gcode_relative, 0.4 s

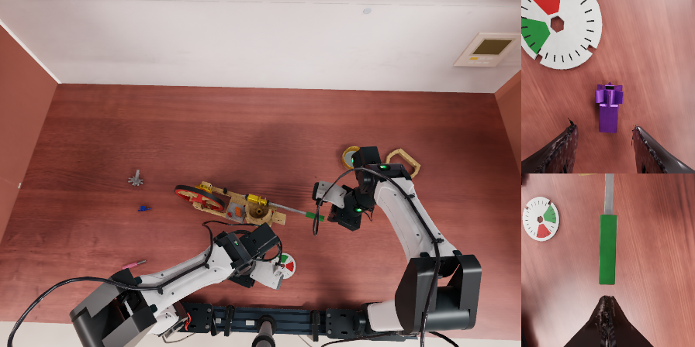R 259 -161 112, -13 35 -93, 94 -26 -23, 0. L 129 49 44, -3 -15 -99, -94 34 -2, 41. Camera 47 17 934, 38 2 -93, 4 -100 -1

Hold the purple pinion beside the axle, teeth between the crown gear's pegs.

T2 G91 G1 X-4.0 Y-4.5 Z-12.1 A0.2 B0.3 C-0.6 S41.4
